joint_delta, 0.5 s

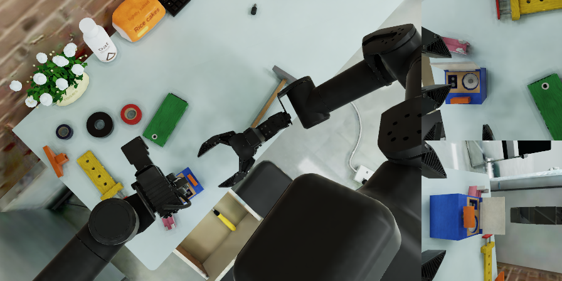R joints -28 -57 91 -97 -30 -28 10, 258 -16 61, 20 93 -30, 98 -21 0, 97. L joints -83 45 -104 -128 157 16 78, 275 83 150, 0 0 -100, -21 -98 0, 41. Camera 199 22 998, 11 -12 -99, -73 -69 0

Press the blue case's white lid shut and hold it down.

R499536499516503516492501 L498498498500501499500501
